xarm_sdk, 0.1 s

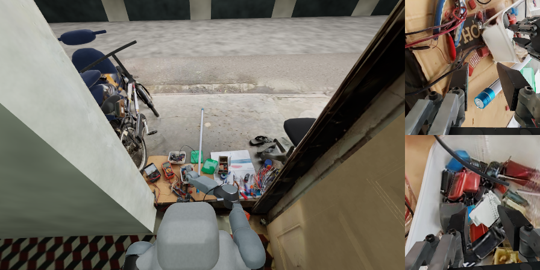R 694 94 48, 57 20 -80, 33 -95 0, 35. L 473 94 110, 77 15 -62, 63 -31 71, 32. Camera -76 -37 1345, 70 -1 -71, -3 -100 -1
right.set_servo_cartesian([694.4, 94.1, 48.4, 179.9, -36.8, 19.1])
right.set_gripper_position(297)
left.set_servo_cartesian([472.6, 94.3, 109.5, 130.8, -19.5, 84.6])
left.set_gripper_position(267)

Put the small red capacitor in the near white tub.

right.set_servo_cartesian([695.0, 91.1, 77.7, 179.8, -36.8, 19.3])
right.set_gripper_position(288)
left.set_servo_cartesian([472.6, 94.3, 109.3, 130.8, -19.5, 84.5])
left.set_gripper_position(257)
